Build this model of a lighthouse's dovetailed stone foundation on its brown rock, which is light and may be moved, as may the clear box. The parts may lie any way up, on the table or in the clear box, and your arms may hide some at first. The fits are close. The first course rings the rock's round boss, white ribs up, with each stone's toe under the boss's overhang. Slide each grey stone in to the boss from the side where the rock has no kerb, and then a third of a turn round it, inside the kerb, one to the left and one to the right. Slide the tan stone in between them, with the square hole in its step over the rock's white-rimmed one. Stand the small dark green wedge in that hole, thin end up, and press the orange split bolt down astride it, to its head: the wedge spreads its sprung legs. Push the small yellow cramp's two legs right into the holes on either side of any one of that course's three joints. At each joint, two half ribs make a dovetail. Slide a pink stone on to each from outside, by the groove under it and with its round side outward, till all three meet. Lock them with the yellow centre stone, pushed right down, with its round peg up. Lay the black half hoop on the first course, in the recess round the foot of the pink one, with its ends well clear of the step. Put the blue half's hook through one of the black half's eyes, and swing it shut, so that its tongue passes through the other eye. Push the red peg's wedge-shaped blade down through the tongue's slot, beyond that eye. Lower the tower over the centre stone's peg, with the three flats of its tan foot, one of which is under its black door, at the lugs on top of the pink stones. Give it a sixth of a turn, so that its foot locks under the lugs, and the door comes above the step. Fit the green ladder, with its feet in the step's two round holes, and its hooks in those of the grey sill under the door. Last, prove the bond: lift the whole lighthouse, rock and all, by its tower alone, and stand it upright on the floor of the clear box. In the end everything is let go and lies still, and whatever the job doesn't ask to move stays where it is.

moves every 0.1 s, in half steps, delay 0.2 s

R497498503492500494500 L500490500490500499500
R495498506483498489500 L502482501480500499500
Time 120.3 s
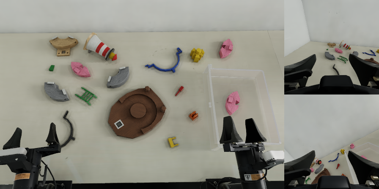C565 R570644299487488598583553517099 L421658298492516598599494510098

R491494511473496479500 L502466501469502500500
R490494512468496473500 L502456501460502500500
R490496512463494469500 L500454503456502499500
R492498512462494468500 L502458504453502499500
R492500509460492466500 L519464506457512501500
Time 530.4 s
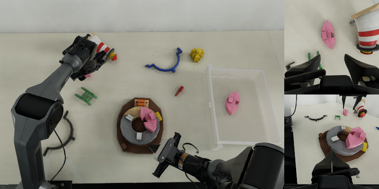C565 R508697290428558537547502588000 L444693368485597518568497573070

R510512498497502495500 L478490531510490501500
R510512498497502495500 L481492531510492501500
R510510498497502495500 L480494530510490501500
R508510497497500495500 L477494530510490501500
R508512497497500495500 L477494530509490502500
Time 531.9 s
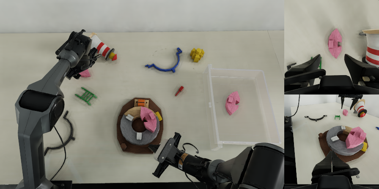C565 R508697290428558537547502588000 L437695371480597515558499581070

R510512498497502495500 L502498507
R510510498497502495500
R510510498497502495500
R508512497497500495500
R508512497497500495500
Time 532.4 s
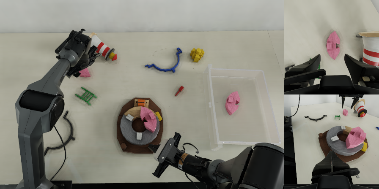C565 R508697290428558537547502588000 L437694373480597517558498581070

R508510497497500495500 L492516509
R510512498497502495500 L485530514501502498500
R510512498497502495500 L483534517
R508510497497500495500 L485534511
R508510497497500495500 L490532505
R508512497497500495500 L496528502
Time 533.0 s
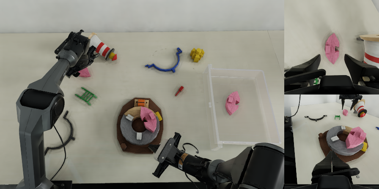C565 R508697290428558537547502588000 L434699376481596518558496582070

R510512498497502495500 L496524499
R510510498497502495500 L495518496
R508510497497500495500 L495520496
R508512497497500495500 L494522495
R508512497497500495500 L494524495
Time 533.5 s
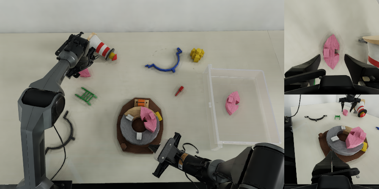C565 R508697290428558537547502588000 L434702377481596519558495582070

R510510498497502495500 L494522495
R510512498497502495500 L495516493
R508512497497500495500 L498510493
R508510497497500495500 L498508493
R508510497497500495500 L498508493
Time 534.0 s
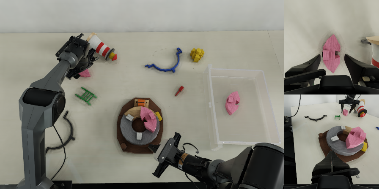C565 R508697290428558537547502588000 L433704377481596519558495581070

R510512498497502495500 L498506493496502502467
R510512498497502495500 L498506493496502502467
R508510497497500495500 L500504494499502502481
R508510497497500495500 L500504494499502502489
R508512497497500495500 L500504494497500500489
